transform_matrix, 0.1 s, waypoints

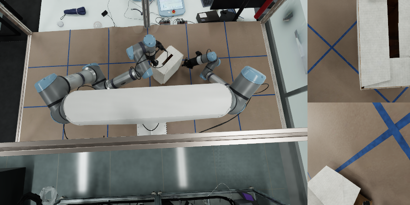R 521 -330 49, 11 69 -71, -52 -57 -63, 0. L 430 -25 343, 0 0 -100, -74 -67 0, 71. Camera -189 -24 1645, 22 0 -98, -6 -100 -1
right matrix: 0.845 -0.524 0.106 0.521 -0.440 -0.569 0.694 -0.330 -0.303 -0.634 -0.712 0.049; gripper: 0.000
left matrix: 0.675 -0.738 0.001 0.430 -0.738 -0.675 0.002 -0.025 -0.001 -0.002 -1.000 0.343; gripper: 0.071

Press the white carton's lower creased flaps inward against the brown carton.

right matrix: 0.937 -0.337 -0.093 0.575 -0.179 -0.690 0.702 -0.300 -0.301 -0.641 -0.706 0.057
left matrix: 0.675 -0.738 0.001 0.430 -0.738 -0.675 0.002 -0.025 -0.001 -0.002 -1.000 0.342
